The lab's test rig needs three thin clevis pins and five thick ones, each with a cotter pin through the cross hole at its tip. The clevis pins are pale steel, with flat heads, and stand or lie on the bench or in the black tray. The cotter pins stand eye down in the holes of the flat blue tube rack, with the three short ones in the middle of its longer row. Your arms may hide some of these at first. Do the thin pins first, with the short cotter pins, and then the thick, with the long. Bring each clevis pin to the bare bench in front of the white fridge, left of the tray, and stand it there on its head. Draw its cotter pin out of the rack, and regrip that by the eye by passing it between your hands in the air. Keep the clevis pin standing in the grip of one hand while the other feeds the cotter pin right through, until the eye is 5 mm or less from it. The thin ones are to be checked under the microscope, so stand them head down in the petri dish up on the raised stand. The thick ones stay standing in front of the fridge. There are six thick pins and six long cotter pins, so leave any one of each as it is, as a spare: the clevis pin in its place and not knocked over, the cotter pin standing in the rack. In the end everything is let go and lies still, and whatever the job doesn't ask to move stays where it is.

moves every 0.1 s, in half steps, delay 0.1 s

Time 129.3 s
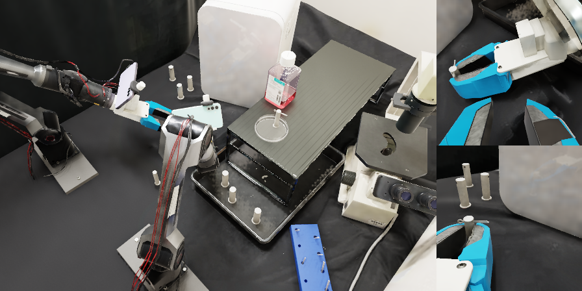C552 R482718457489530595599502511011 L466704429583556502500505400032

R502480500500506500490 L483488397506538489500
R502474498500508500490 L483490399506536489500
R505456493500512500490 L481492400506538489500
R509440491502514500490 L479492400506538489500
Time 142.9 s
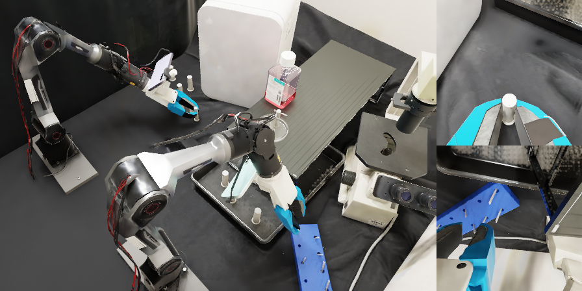C552 R554696335544587479554493584022 L484718455579561490488500401012

R515536449461478512500
R511526462471484510500
R507522467475488510500
R504520471479492509500
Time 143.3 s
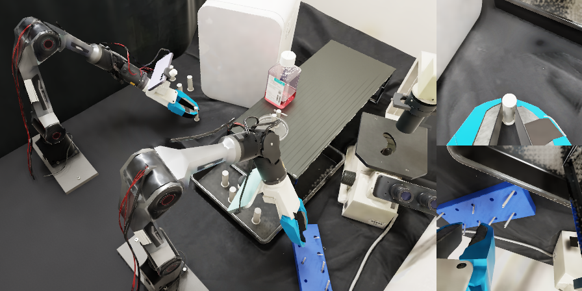C552 R557701331542585469545510589022 L484718455579560490488500401012

R504520473481494509500
R502516475485494506500
R501516478487496508500
R499516480489498508500
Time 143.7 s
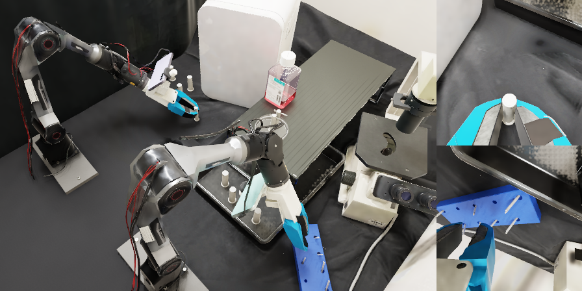C552 R558704329541584465541518589022 L484718455579560490488500401012

R499516480489498508500
R501514482491498505500
R500508484493498505500
R500502486494498503500
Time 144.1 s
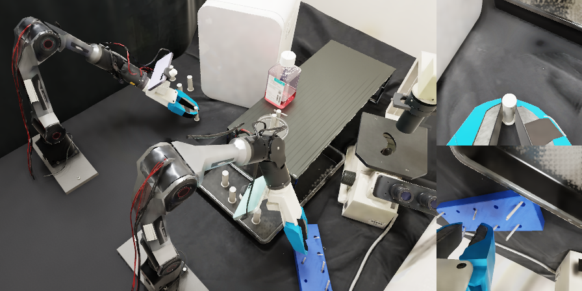C552 R559707328538584462540521589022 L484717455579560491488500401012

R498500486494500503500
R498498488
R496498488
R498496488
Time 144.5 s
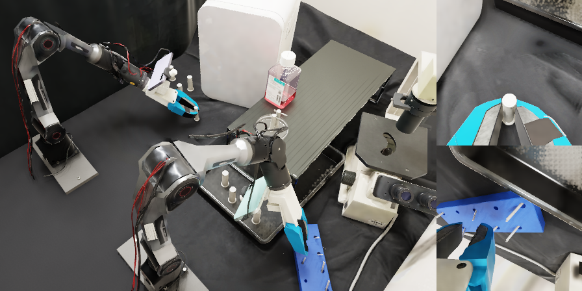C552 R559708328538584462540522589022 L484717455579560491488500401012

R498496488
R497498490
R497498494
hold
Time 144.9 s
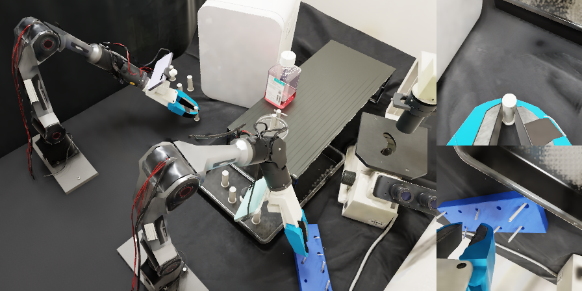C552 R558707326538584461540524589022 L484717455579560491488500401012

hold
hold
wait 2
R500504498504500497492
R499508496507498495492
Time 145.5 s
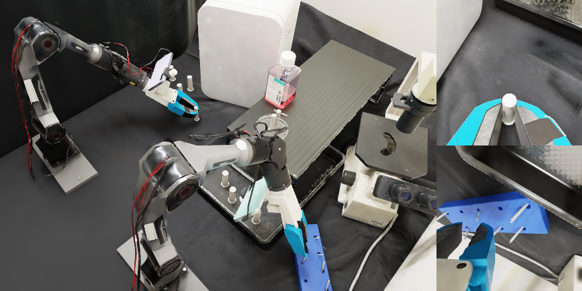C552 R558707326537584460540524588019 L484717455579560491488500401012

R499516490513498492495
R498522488517500489500
R503524490515500490500
R507524493513500490500
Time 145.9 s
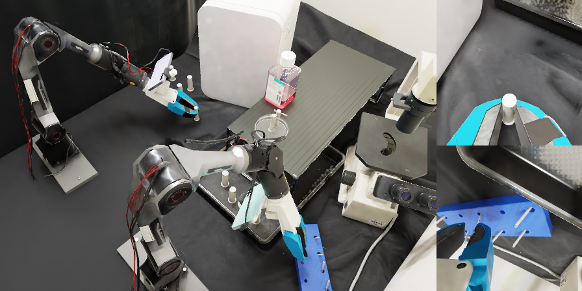C552 R558711323540585465540518590015 L484717455579560491488500401012

R508520497509500493500
R508516497509500493500
R504510499507500495500
R504510499506500497500
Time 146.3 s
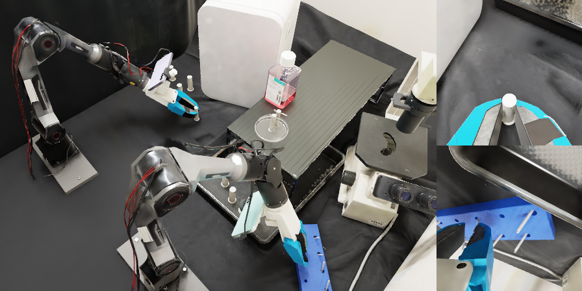C552 R559714322542585468540514591015 L484717455579560491488500401012

R506512499
R508514499
R504516499
R500514500
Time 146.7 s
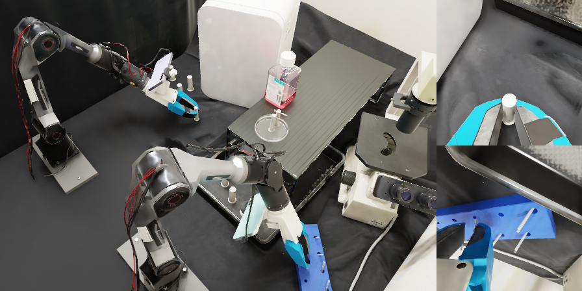C552 R560714321543585469540513591015 L484717455579560491488500401012

R498512500
R496508501
R496508503
R496508503
R496508503
R496506503
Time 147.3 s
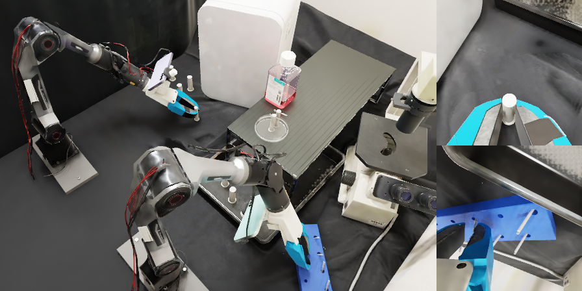C552 R560715321543585469540513591015 L484717455579560491488500401012

R498504500
hold
hold
hold
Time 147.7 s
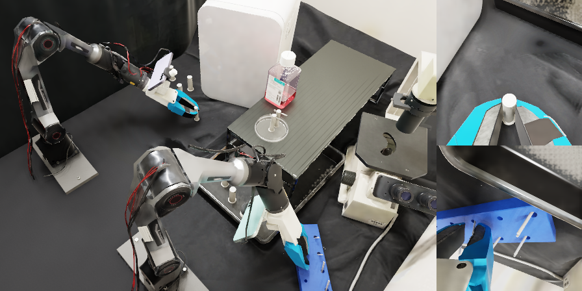C552 R560716322543585469540512591015 L484717455579560491488500401012

hold
R500502498500500500485 L500500500500500500514
R498502498500502500485 L498500500500500500514
L490494501500498500510
L482488501502496500500
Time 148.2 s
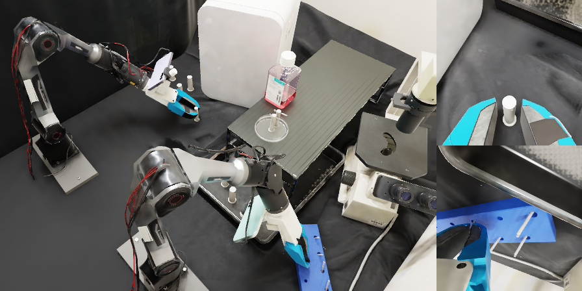C552 R560716321543585469541512590002 L485716456580560491488501401024

L472480500504494497500
L462476500504492497500
R500494498 L460474500506492497500
R500488498 L462470501506494497500
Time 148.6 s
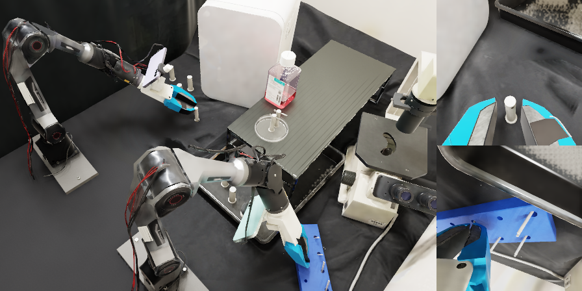C552 R560716321543585469541512590002 L481709456582557496492504400024

R500480498 L468476501506494497500
R502470498 L472484500504496497500
R502458498 L479500495
R502450498 L487508494
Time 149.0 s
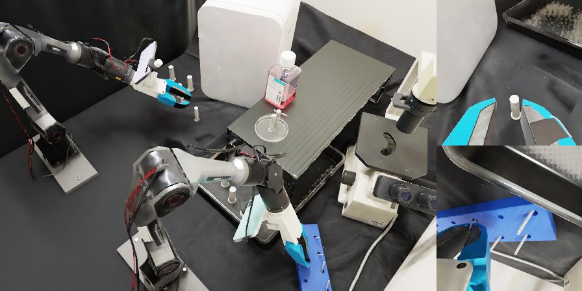C552 R560714321543585469540513591002 L478704458584554500495508400024

R502460498 L491512491
R502462498 L491514491
R502464500 L491514491
R502462502 L491514491
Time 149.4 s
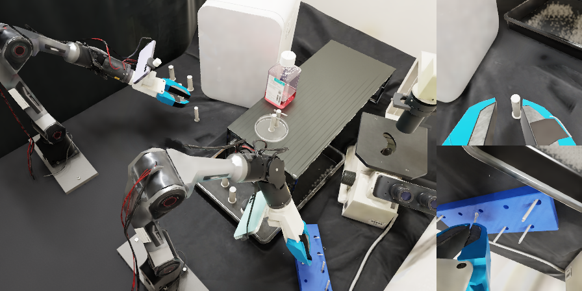C552 R560709321542585468541514590002 L477704458584554500496508400024

R503466504 L493512493
R503468504 L495508497
R505470503 L498504498
R505468503
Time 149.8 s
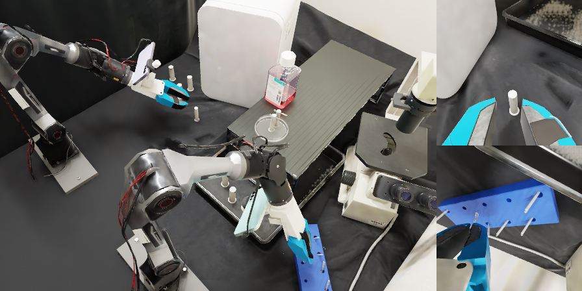C552 R560706321542585468541514590002 L476705457584555500495507400024

R503468504
R503474504
R503480504
R503484504
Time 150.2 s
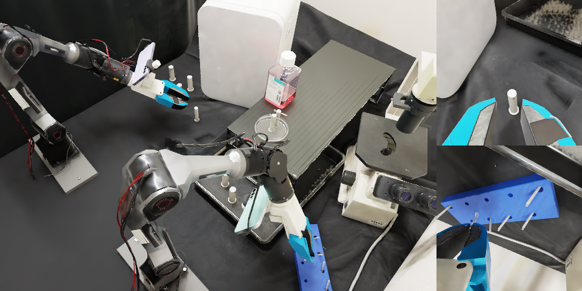C552 R560704321542585468541514590002 L476705457584555500495507400024

R503486504
R503486504
R505488503
R502492502
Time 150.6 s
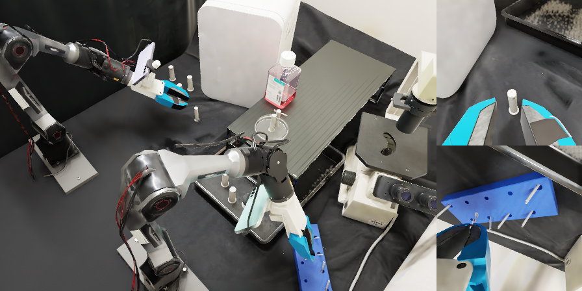C552 R560702321543585469541513590002 L476705457584555500495507400024

hold
hold
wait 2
R492498513504502499499 L499498496504504499506
R484494527510504497499 L497496490506508499506
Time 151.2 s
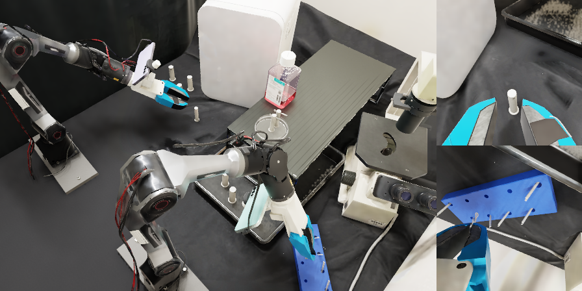C552 R560702321543585469541512590002 L476705457584555500495507400027

R471490549520506495499 L496494484512514496500
R461488564525508494499 L495490477516518496500
R450492574530508498499 L492488473520520495500
R444496575530508498499 L492484471519522493500
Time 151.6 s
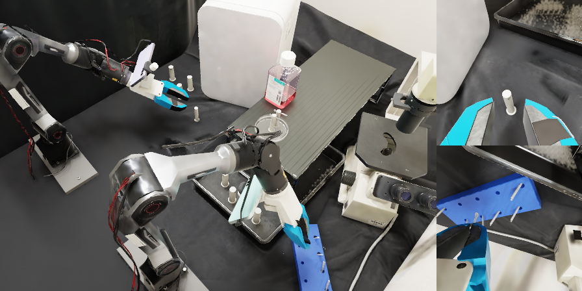C552 R556698330546586478544499590002 L476704454584554496486514402030

R445498569528506500499 L492484473519520493500
R443500569526506500499 L492484473519522493500
R444498571526506500499 L492484471521522493500
R442498573528506500499 L492484471521522493500
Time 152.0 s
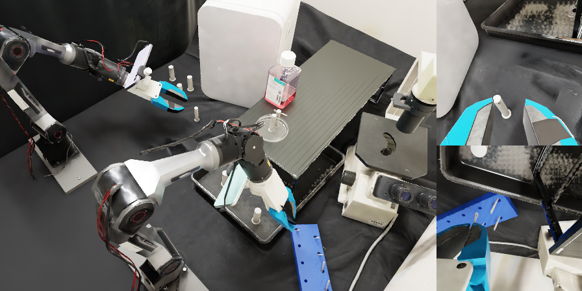C552 R548696342546588491546485587002 L475702450586551491476525406030

R457502551520504499499 L495488477515516494500
R457504551520502499499 L493488479515516494500
R454504559522500499499 L493486477517518491500
R450500572528500498499 L492484473521520491500
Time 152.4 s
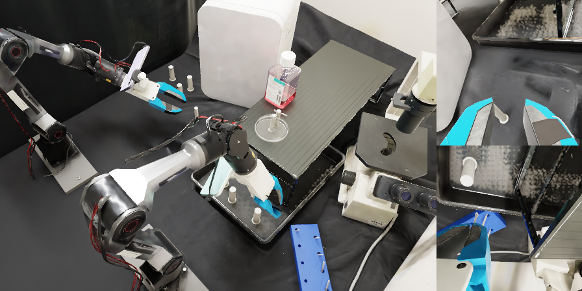C552 R540695350547588500548474584002 L474700446586549487468534412030

R462502558522500499499 L495488477515516494500
R462502558522500499499 L495488477515516494500
R457502563524498501499 L492488475517518491500
R448502574528498500499 L492484471521520489500
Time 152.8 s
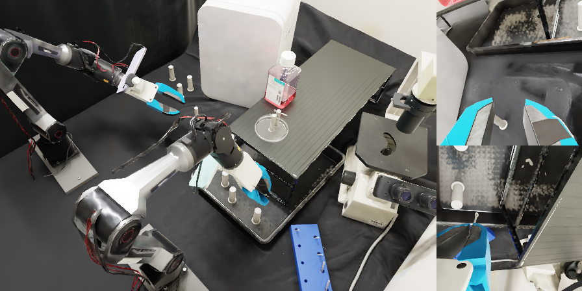C552 R533694359548587511547463580002 L473698443587547483461542418030

R462502558522498499499 L493488477515516492500
R460504558524498501499 L493486477515516492500
R455504563526496500499 L493486477517518491500
R448502572530496500499 L492484471521520489500
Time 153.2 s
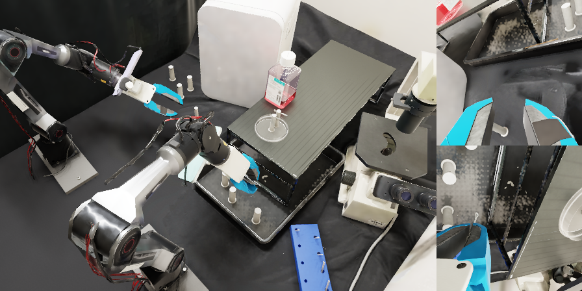C552 R526694369548584524546453575002 L472696439587544479456551426030

R462502556522496499499 L495488477515516492500
R462502556524496499499 L495488477513514492500
R458504561526496500499 L493488479515514490500
R448506570531494502499 L493486477517516489500
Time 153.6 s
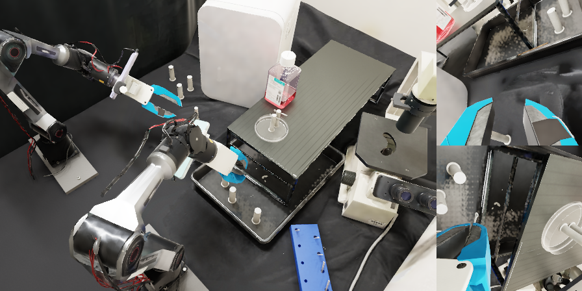C552 R519694378547580536545443568002 L472694436587542475452559434030

R461504554522496501499 L495488480513514492500
R459504554525494502499 L495490480511512492500
R454504559527494506499 L495490482511512492500
R447506566529492508499 L495488482511512490500
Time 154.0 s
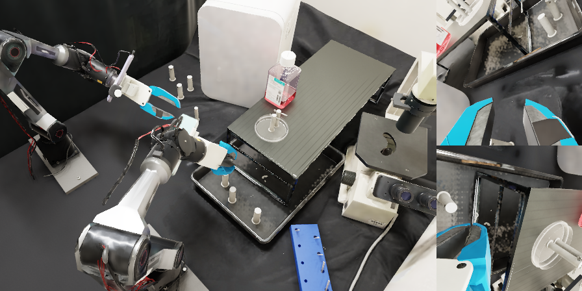C552 R512695387545575548545434560002 L471692433587540471451565442030

R440504573534490509499 L495490482509510493500
R436504574534488511499 L496492484507510493500
R441504565530488512499 L496496486505508495500
R437502566531486516499 L497498490503506495500
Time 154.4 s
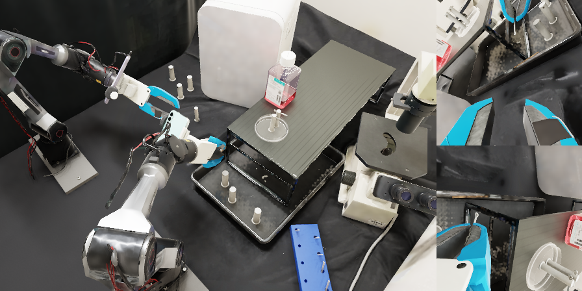C552 R504695398539568562547427550002 L470691431587538468450569448030

R433504568531484520499 L499500494
R440506557525484517499 L499502496
R435506556525480521499 L499502496
R431504556527476522499
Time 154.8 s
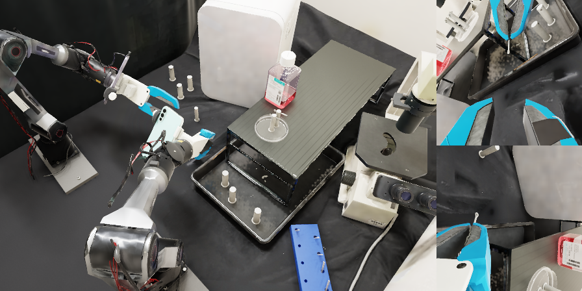C552 R496695408529559575550424540002 L470690431587538467450570449030

R433500552527470522499
R436494546525464521499
R444490532521460517499
R442492520516456516499
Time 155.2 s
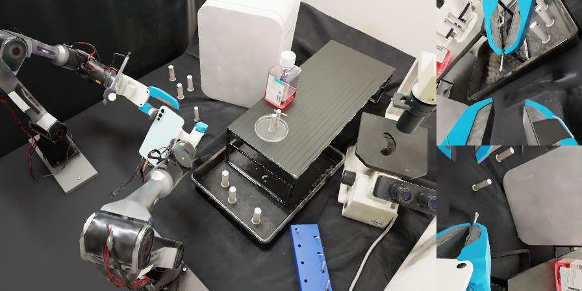C552 R489692416512547587552422536002 L470691430587538467450570449030

R441500515511454517499
R443504514509454519499
R450506517505460518499
R456502520504468516499
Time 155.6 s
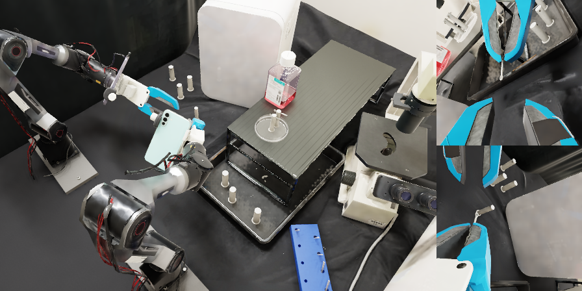C552 R483692419488543590549424543002 L470691430586538467450570449030

R466504519504474512499
R474508516503482508499
R478508513503488506499
R480510513503492504499
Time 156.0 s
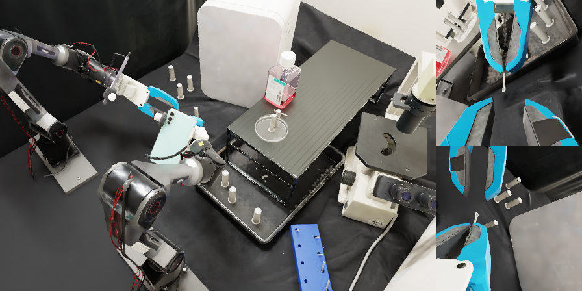C552 R480694422478541588548425547002 L470691430587538467450570449030

R482508515503492506499
R482504517503494506499
R484500512503494506499
R483498507503496506499
